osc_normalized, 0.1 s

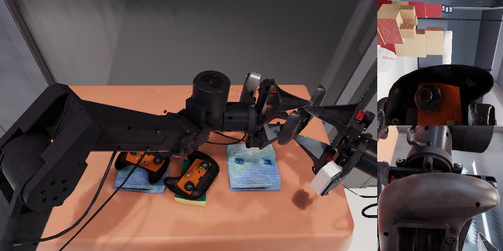R 307 -222 212, 61 80 0, -1 1 100, 81. L 331 -210 204, 5 -100 -6, 3 -6 100, 69. Camera -38 -1 649, 62 0 -79, 0 -100 0

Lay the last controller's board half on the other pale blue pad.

[0.000, 0.000, 0.000, 0.000, 0.000, 0.000, -1.00, 0.001, 0.004, 0.001, 0.000, 0.000, 0.000, 0.32]
